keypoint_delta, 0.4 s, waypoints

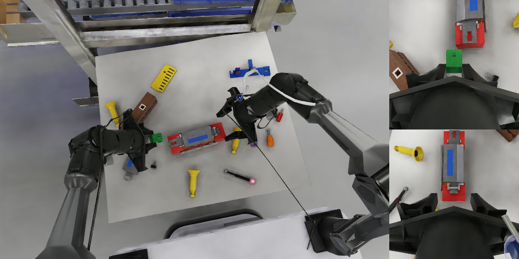R 93 685 205, -52 84 -16, -29 0 96, 62. L -121 690 165, 37 89 25, 26 16 -95, 24. Camera 750, 1 96 27, 100 -1 0

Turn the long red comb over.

R500499502500500501502502492 L500504490509492495520505450
